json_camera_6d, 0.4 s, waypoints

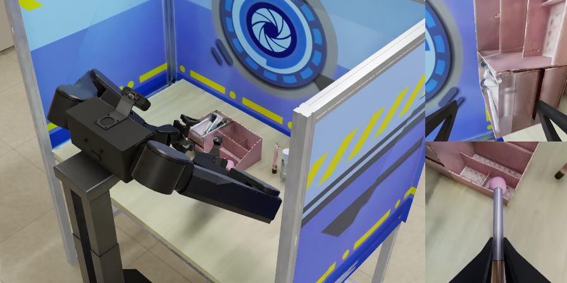R 17 103 2100, 24 21 95, 94 20 -28, 12. L -71 -36 2266, 76 -13 64, -23 87 44, 97. Camera 1513, 0 -78 -63
{"right": {"position": [0.017, 0.103, 2.100], "rotation": [0.248, -0.957, 0.151, 0.939, 0.200, -0.280], "gripper": 0.012}, "left": {"position": [-0.071, -0.036, 2.266], "rotation": [0.613, 0.483, -0.626, -0.230, 0.867, 0.443], "gripper": 0.097}}

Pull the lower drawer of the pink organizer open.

{"right": {"position": [0.011, 0.099, 2.098], "rotation": [0.251, -0.957, 0.145, 0.943, 0.207, -0.261], "gripper": 0.005}, "left": {"position": [-0.071, -0.036, 2.266], "rotation": [0.613, 0.482, -0.626, -0.230, 0.867, 0.443], "gripper": 0.097}}
